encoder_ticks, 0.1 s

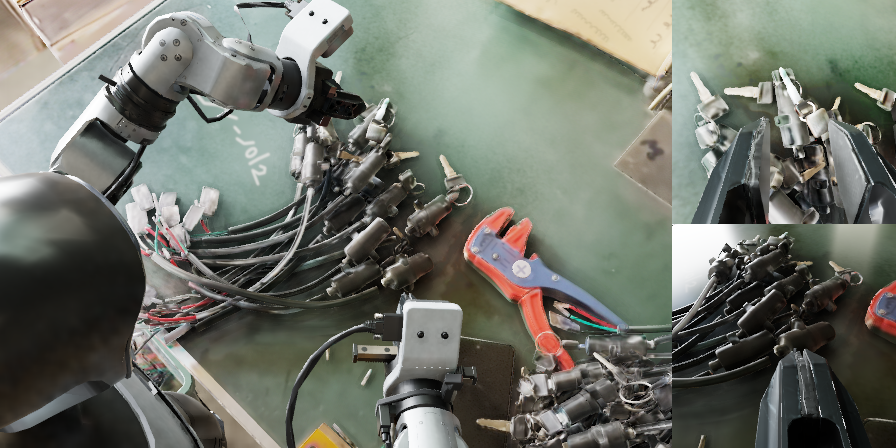R joints -12 -48 8 -38 56 40 6, 281 -70 68, 65 67 -36, 69 -72 -9, 0. L joints -61 38 -3 13 -99 74 60, 405 130 84, 68 -20 -71, -5 -97 23, 32. Camera 49 -199 758, 32 31 -90, 70 -72 0
1917,1507,2136,1620,2680,2499,2117,0,1354,2483,2010,2198,919,2888,2727,32

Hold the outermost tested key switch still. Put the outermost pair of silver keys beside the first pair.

1917,1507,2136,1620,2680,2499,2117,0,1290,2412,1963,2264,891,2848,2889,44
